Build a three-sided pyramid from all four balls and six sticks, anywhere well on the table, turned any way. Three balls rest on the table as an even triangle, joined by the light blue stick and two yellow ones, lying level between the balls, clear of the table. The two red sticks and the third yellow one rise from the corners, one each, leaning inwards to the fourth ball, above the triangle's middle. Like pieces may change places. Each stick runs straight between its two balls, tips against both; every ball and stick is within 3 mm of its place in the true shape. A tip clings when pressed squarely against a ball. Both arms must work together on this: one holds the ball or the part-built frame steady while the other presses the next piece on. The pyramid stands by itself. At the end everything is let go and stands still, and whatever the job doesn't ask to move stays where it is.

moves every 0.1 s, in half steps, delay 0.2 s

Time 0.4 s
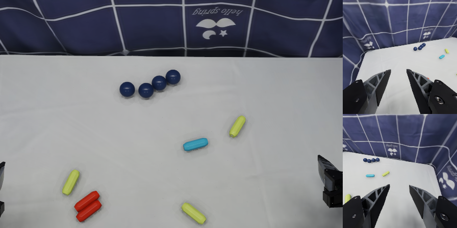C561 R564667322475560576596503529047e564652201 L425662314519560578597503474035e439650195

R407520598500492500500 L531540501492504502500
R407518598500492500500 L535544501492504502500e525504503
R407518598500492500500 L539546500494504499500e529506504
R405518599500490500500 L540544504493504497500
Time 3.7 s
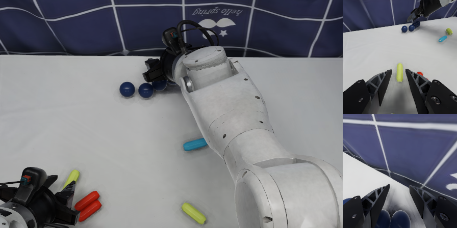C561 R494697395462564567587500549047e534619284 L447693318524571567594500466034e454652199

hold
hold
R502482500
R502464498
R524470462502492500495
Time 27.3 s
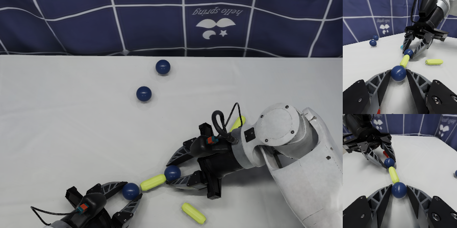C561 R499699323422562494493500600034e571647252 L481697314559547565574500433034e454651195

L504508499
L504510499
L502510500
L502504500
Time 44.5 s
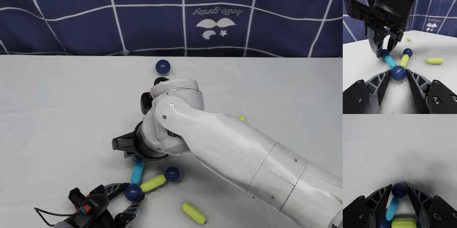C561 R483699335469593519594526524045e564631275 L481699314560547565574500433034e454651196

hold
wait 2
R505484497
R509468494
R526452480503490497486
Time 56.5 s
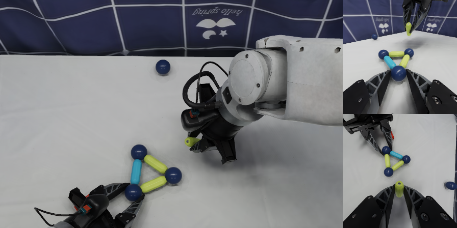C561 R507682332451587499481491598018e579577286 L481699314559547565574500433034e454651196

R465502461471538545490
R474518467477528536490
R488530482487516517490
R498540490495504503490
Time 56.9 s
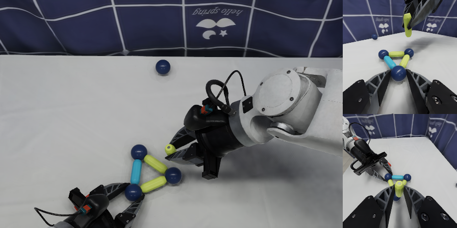C561 R498680325425566501509508599018e590587281 L481699314559547565574500433034e454651196

R500526500
R500512498
hold
hold
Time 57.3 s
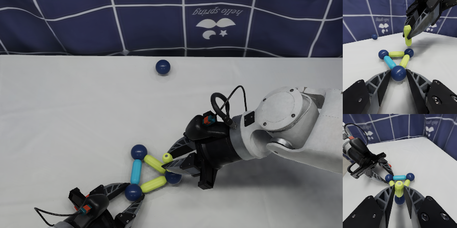C561 R498684324424565501510511599018e590592281 L481699314559547565574500433034e454651196

hold
R502508502
R502516502500500502490
R502520500
R502518498
R500510498
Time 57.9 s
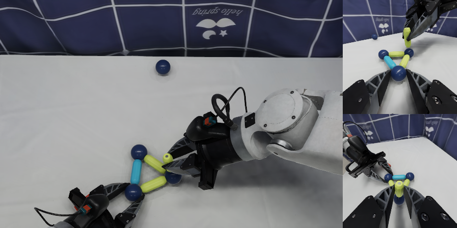C561 R498687324423564501510510599018e590593281 L481699314559547565574500433034e454651196

R502506498
R502504500
R502504500
R502504500
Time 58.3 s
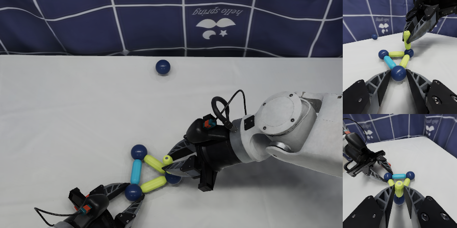C561 R498688324423564501510511599018e589594281 L481699314559547565574500433034e454651196

hold
hold
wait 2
L500500500500500500514
L500500500500500500514
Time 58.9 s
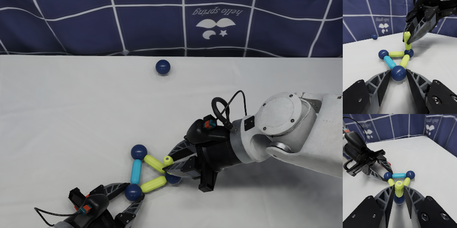C561 R498688324423564501510511599018e589594281 L481699314559547565574500433034e454651196

L500500500500500500510
hold
hold
hold
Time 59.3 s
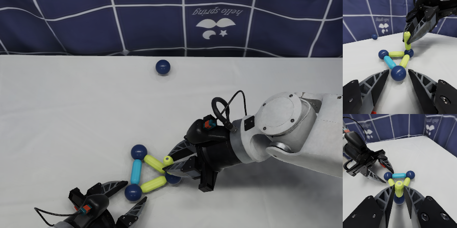C561 R498688324423564501510511599018e589594281 L481699314559547565574500433047e453650195

hold
L489492488
L476482476
L469482472501520512480
L469482472499542525480
L471486490502560536489
L480490504503570542500
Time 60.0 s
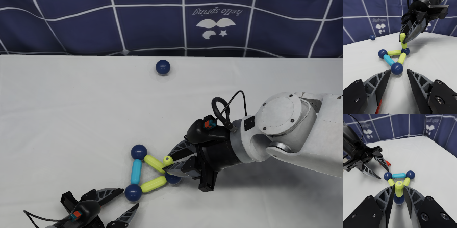C561 R498688324423564501510511599018e589594281 L477696308565552555563504422029e444650198

L486492511504576544500
L486492511504576544500
L484492512504576544500e400464634
L484490512505576544500e415452637
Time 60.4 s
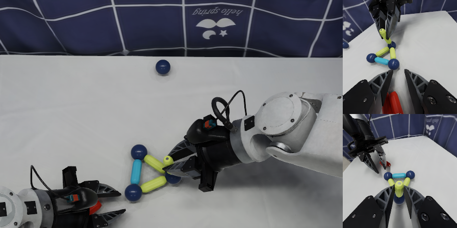C561 R498688324423564501510511599018e589594281 L474695308566573519510517402028e423649217

L480494511512578545500
L484492512515578540500
L486492511520578535500e461440592
L482492512526578533500
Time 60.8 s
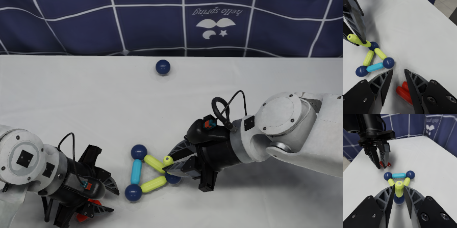C561 R498688324423564501510511599018e589594281 L471693308544590493450517415028e411641239

L482494510533578528500
L486492509535580521500
L487492505537576512500e459454507
L487492507541576508500e448446495
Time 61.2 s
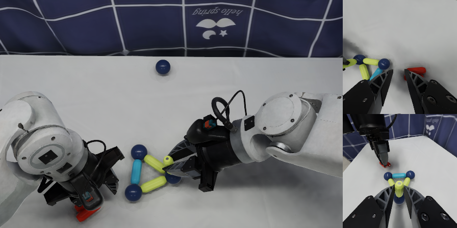C561 R498688324423564501510511599018e589594281 L467692311520598496409517462028e404632250

L480494502542576505500
L488494501541576501500
L487496497541574499500
L487496497540572497500e449436464
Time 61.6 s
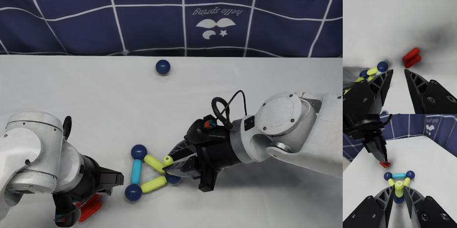C561 R498688324423564501510511599018e589594281 L465690314521596517404517524028e395624247

L485498495540576497500e444410479
L480496494545588500500e449404482
L486512493535572503500e467436489
L489530488521552504500e485468497
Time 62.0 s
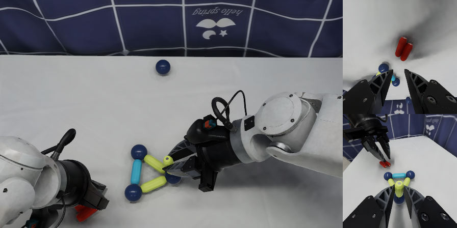C561 R498688324423564501510511599018e589594281 L465689316534589531423508563028e389616241

L490528490505520503500
L494508499
hold
hold
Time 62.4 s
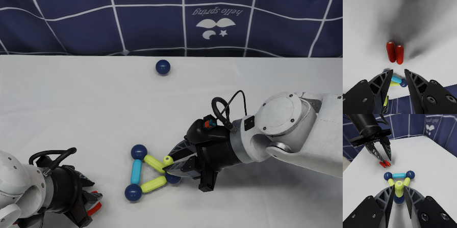C561 R498688324423564501510511599018e589594281 L464693314540587530439501579028e386611241

hold
L503516503502498500500
L506530509502496500500
L509540502
L507538503
L494528493
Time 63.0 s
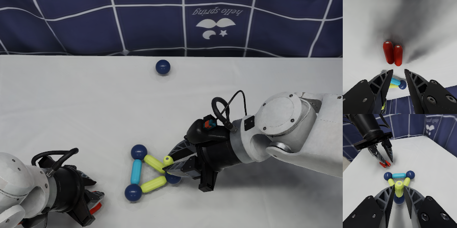C561 R498688324423564501510511599018e589594281 L464697316539586532437500578028e387612241

L484516483
L475508479
L474504477
L477502478
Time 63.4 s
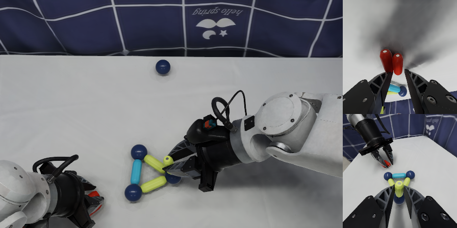C561 R498688324423564501510511599018e589594281 L462700314539586532437500578028e387613240

L482502481
L491502488
L499502494
L501502496
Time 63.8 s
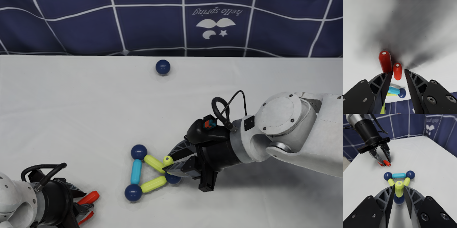C561 R498688324423564501510511599018e589594281 L458701311539586532437500578028e385610238

hold
hold
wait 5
L500500500500500500480
L500500500500500500480
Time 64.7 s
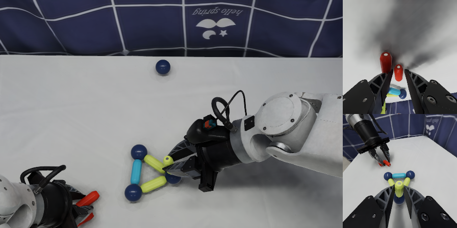C561 R498688324423564501510511599018e589594281 L458701310539586532437500578028e385609238

L500500500500500500491
L500500500500500500491
L500500500500500500491
L500480500
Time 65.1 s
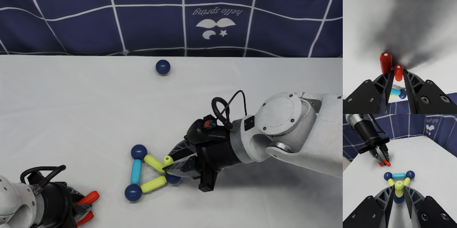C561 R498688324423564501510511599018e589594281 L458701310539586532437500578018e385609238

L502462500
L511450512490478502490
L519448520478458503490
L539456528469442501490
